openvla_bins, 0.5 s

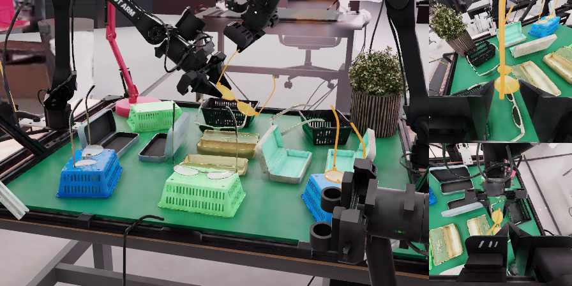R 66 -235 1311, -38 63 68, 52 -46 71, 0. L 21 -136 1369, 75 65 -12, -52 47 -72, 42. Camera 485, 0 -94 -35

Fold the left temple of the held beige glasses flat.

122 150 129 128 128 128 0 128 128 128 128 128 128 0
